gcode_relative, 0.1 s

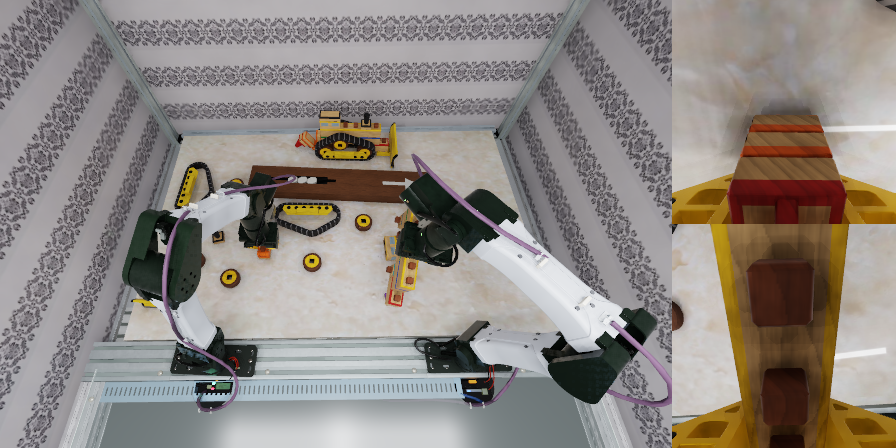R 190 -159 202, 20 16 -97, -19 -96 -20, 31. L 297 211 25, 0 0 -100, -4 -100 0, 31. Camera -102 2 848, 49 1 -87, -1 -100 -1

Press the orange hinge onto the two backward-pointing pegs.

T1 G91 G1 X1.2 Y1.4 Z-0.1 A-0.1 B-0.7 C2.7 S0.0
T2 G91 G1 X0.6 Y-1.2 Z12.4 A-0.2 B-0.2 C-0.4 S0.4
